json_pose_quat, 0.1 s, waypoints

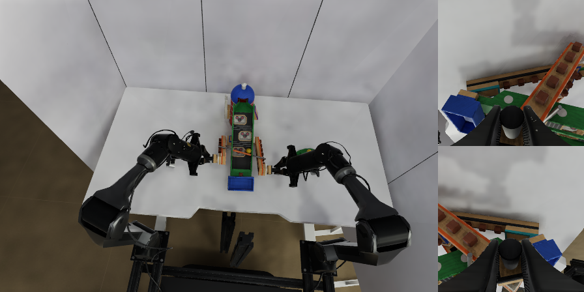R 259 -143 123, 13 50 -85, -98 -4 -17, 18. L 271 122 154, 24 -48 -84, 96 3 26, 17. Camera -149 49 993, 49 3 -87, 7 -100 1
{"right": {"position": [0.259, -0.143, 0.123], "rotation": [0.239, -0.709, 0.652, 0.127], "gripper": 0.018}, "left": {"position": [0.271, 0.122, 0.154], "rotation": [0.269, 0.692, 0.664, -0.082], "gripper": 0.017}}

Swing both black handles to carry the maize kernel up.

{"right": {"position": [0.281, -0.143, 0.159], "rotation": [0.277, -0.711, 0.640, 0.091], "gripper": 0.000}, "left": {"position": [0.271, 0.124, 0.157], "rotation": [0.282, 0.698, 0.655, -0.063], "gripper": 0.000}}
